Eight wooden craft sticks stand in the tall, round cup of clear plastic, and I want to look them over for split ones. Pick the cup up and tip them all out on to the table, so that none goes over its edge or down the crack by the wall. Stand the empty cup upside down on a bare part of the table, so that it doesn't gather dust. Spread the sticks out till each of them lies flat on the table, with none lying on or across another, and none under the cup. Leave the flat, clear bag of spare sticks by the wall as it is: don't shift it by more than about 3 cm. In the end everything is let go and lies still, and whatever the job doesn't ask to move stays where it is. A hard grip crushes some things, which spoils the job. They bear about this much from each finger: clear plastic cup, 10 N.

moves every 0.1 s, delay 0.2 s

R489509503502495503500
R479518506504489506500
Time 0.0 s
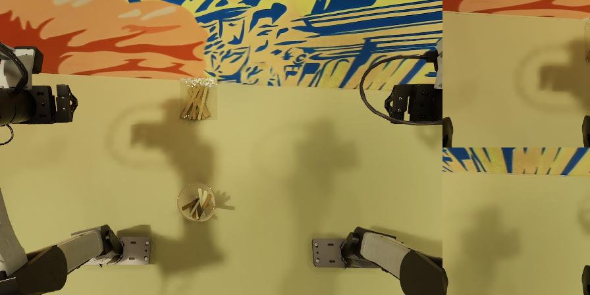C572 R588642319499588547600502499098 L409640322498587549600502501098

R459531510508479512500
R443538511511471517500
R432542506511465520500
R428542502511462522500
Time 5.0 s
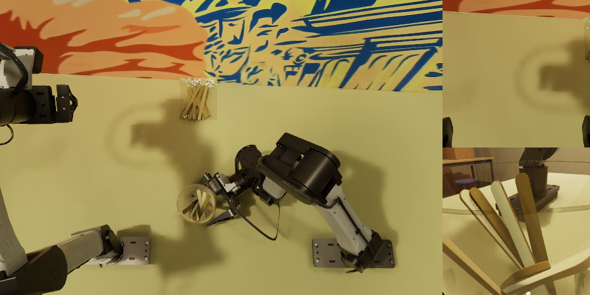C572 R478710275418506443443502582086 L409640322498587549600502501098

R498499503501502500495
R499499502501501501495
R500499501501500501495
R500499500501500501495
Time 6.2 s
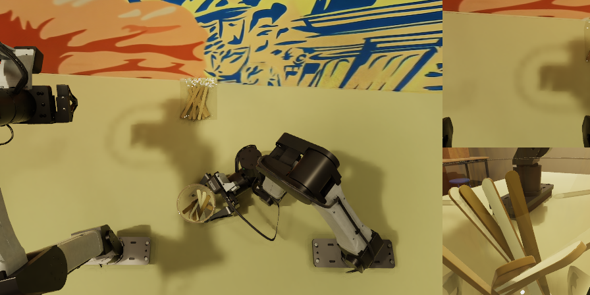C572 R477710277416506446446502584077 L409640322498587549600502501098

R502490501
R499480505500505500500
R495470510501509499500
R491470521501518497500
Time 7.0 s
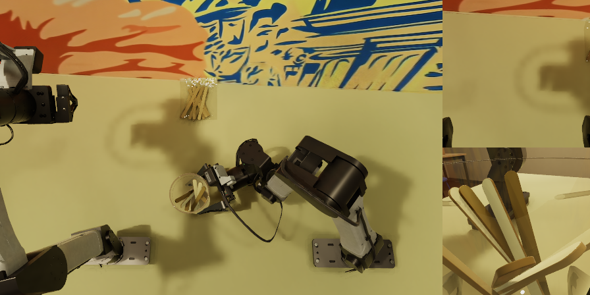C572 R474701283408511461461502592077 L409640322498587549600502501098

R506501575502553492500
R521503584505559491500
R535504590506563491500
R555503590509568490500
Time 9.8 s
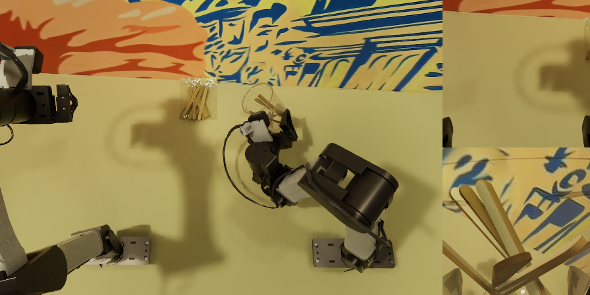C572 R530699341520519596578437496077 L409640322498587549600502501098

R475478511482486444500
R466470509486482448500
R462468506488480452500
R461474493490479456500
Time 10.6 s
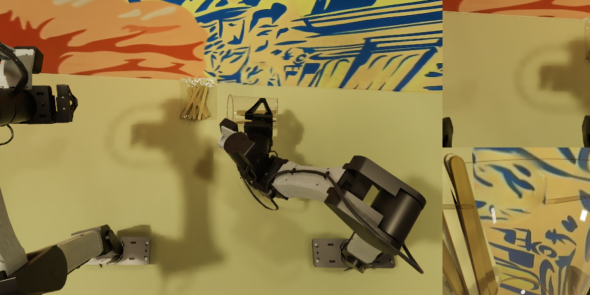C572 R520691339517528594485406531077 L409640322498587549600502501098

R476485446499486474500
R484490442499490475500
R490491442499495477500
R499485451501502482500
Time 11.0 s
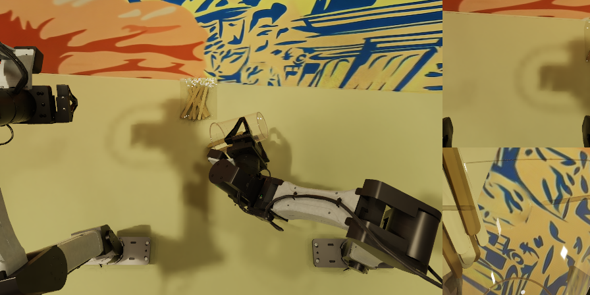C572 R511687323507530595451418529077 L409640322498587549600502501098

R501477458504507490500
R518481473504514497500
R531491483503518502500
R544498497500520504500
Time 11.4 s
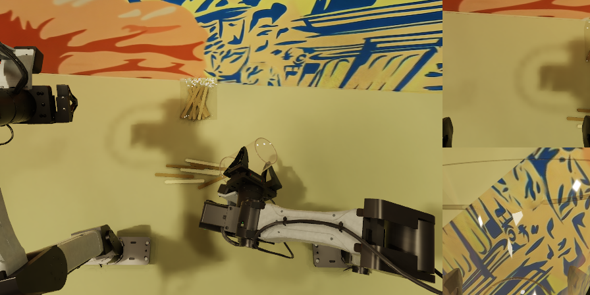C572 R516684305518532593421448533077 L409640322498587549600502501098

R548504505496520502500
R555509516491519496500 L510507498498505501500
R562511522488516490500 L519513496496511503500
R561510527485513486500 L535526492493520505460
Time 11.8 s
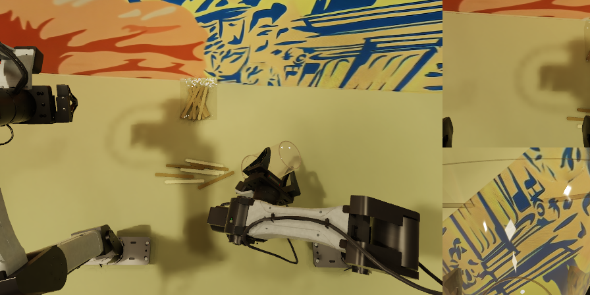C572 R532682304538531587428451549077 L410640322498587549600502501098

R560510528482510481500 L547532488492527508460
R559510528479508477500 L552535486492531509460
R559511528476507476500 L552535486492531510462
R559511528474506475500 L550536486492531510474
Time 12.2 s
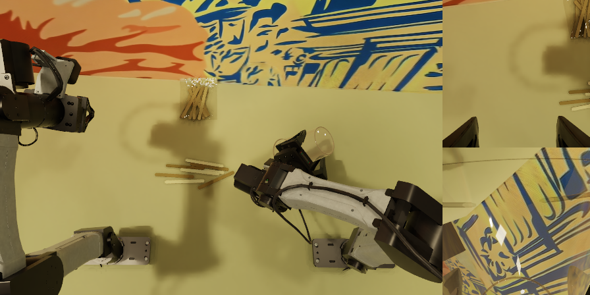C572 R553685315557536574440457567077 L423649319506591540598504479054

R559511528473506476500 L550537486492532510492
R553514525473505477500 L549538487491532511500
R548518522473504479500 L550541488490532511500
R528528511476500483500 L550543489490532511500
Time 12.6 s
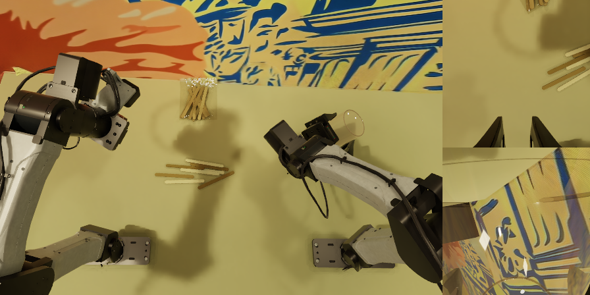C572 R573687326572537559448474581077 L442661315510595529583508445022

R513533502479497486500 L550542488490532510500
R497531494484496490500 L550542487490533510500
R488526490489497493500 L551542487490533510500
R483520487493498495500 L546539488490531509500
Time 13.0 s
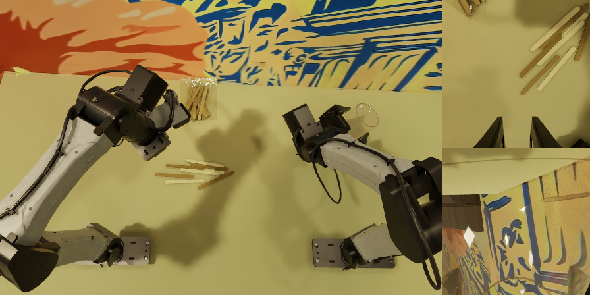C572 R583693331579536550450492586077 L460674311509599514557506418022

R479516489497499498500 L543532490492528507500
R480518492 L534518497496522503500
R481519494499500503500 L528508500499516501500
R486516497499500504500 L517506502500510499500
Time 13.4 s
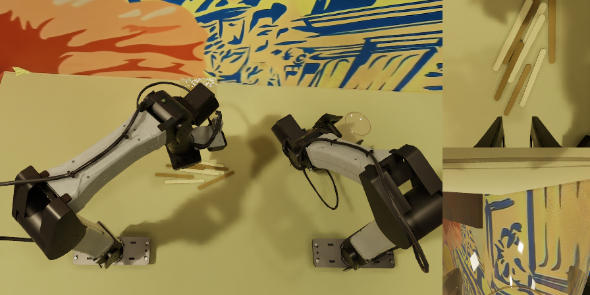C572 R579697327581533549447501585077 L474688306499600499529499404022

R490513499499500504500 L511507503501506499500
R493510500497500503521 L506507502501504499500
R493510500496500502521 L504507500
R493509501496499501511 L502507498
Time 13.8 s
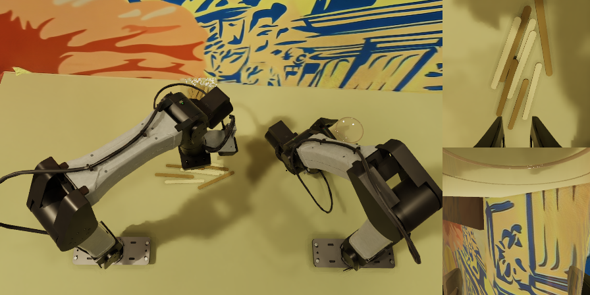C572 R577698325580533550448498585082 L478691307499600499520499402022

R493507501496499500500 L500507497498502501500
R494505501497499500500 L500507496498502501500
R497502501 L500507496498502501500
L500506497
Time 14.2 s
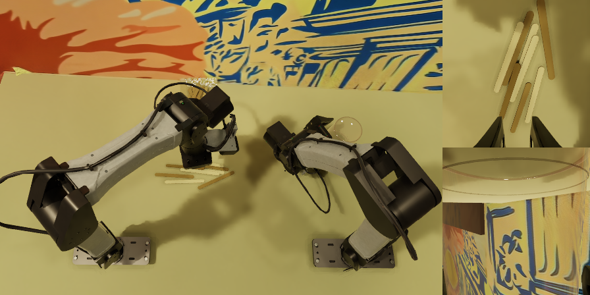C572 R576701325580536549448499585097 L479691307500600500520500402022

L501503498
L501501498
hold
hold
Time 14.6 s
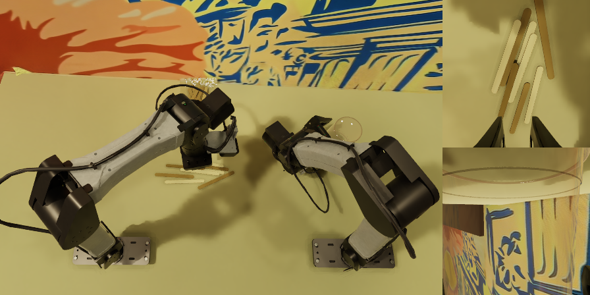C572 R575701325579536549448500585097 L479692307498600499518499402022

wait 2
R497488503500500501500 L481514503500508500500
R494476505501500502500 L461529507500516500500
R493460504502500505500 L449536507500520501500
R493447501503500508500 L449530511502521499500
R499441499503502510500 L464528509503519498500
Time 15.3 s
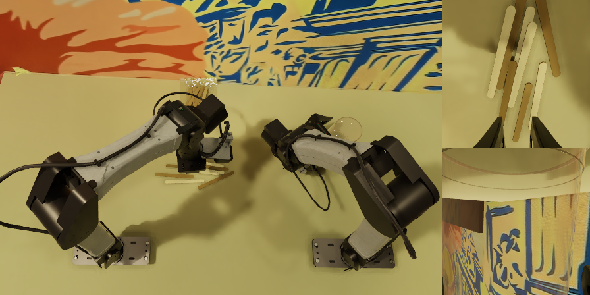C572 R575697326580537547448504585097 L473702306497600496510497401022

R504443498502504510500 L473529507502516499500
R521451495500509511500 L484523504502511499500
R537456493499514513500 L490519503501506500500
R552462491498519514500 L493515502
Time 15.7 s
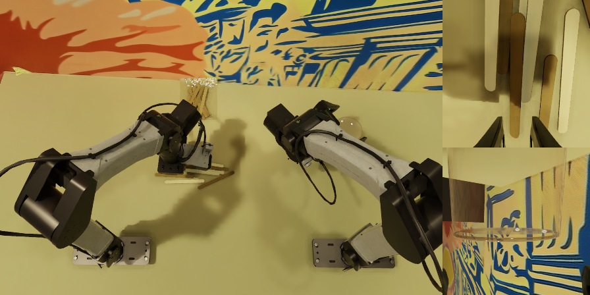C572 R574679325579542545449503586097 L462714309499600498493498400022

R557466490497520514500 L494512502
R553472490496519513500 L494507502
R548474491496516512500 L494504503
R533481494497511510500 L494503502
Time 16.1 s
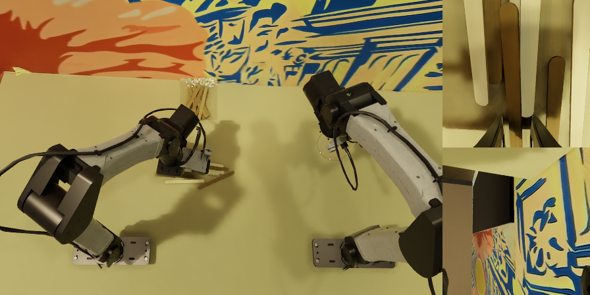C572 R592666323581552525470500595097 L461719308500600499488499401022

R522487495498507508500 L494503502
R509494497499503505500 L494503502
R504499498499501503500 L494503502
R502500499 L494503502
